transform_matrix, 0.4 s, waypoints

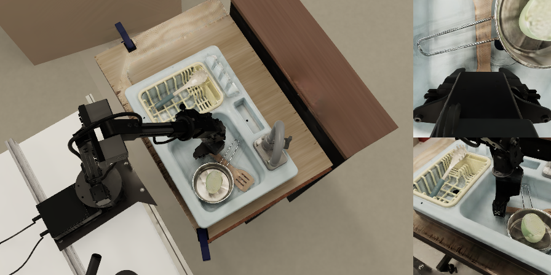R 269 -45 45, 2 0 -100, -98 -22 -2, 41. Camera 110 -278 1031, 16 25 -96, 84 -54 0
matrix: 0.217 -0.976 0.020 0.269 -0.976 -0.217 0.002 -0.045 0.002 -0.020 -1.000 0.045; gripper: 0.041

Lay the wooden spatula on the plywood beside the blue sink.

matrix: 0.232 -0.973 0.018 0.267 -0.973 -0.232 0.004 -0.041 0.001 -0.018 -1.000 0.038; gripper: 0.000
